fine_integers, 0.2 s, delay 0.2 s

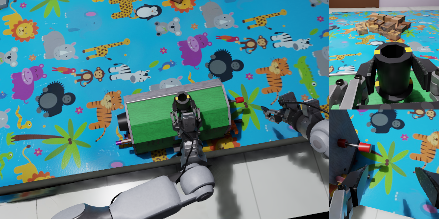R 495 -356 446, 63 13 -77, 21 -98 0, 66. L 540 -50 516, 96 -5 -28, -3 -100 7, 44. Camera 105 84 1605, 35 -6 -93, -17 -99 0
49467,-35564,44604,-28726,-3103,-10411,6588,54007,-5010,51613,24547,290,18376,4388

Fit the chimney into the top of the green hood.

49550,-35693,44706,-28762,-3111,-10466,6588,55164,-5469,51242,25183,305,19119,0
